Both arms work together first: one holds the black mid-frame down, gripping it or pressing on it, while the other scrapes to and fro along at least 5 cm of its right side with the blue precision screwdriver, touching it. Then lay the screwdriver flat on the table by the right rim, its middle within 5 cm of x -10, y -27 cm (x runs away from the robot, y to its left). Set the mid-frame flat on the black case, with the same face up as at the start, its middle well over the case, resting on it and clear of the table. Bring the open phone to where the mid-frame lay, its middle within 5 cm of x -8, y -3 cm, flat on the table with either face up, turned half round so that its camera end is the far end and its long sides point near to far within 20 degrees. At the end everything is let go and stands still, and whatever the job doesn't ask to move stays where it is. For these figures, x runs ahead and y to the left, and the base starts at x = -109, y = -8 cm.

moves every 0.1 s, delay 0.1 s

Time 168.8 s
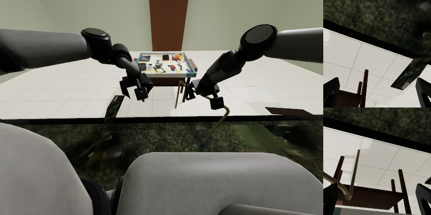C546 R546574343489594532405499468089e611506273 L475573345494599516408501460089e424507268

B520495501
B520495501
B519496500
B519496500
B519496501
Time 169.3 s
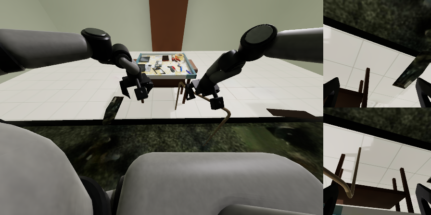C546 R544574343489594532405499469089e609506273 L473573345494599516408501460089e422508269

B519496501
B519495500
B519495500
B519495500
B519496501
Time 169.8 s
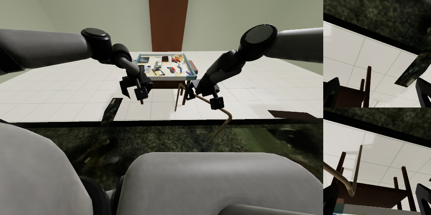C548 R543576337489594532405499469089e608508267 L472575340494599516408501460089e420510263

B519496501
B519496500
B519496500
B519495501
B520495501
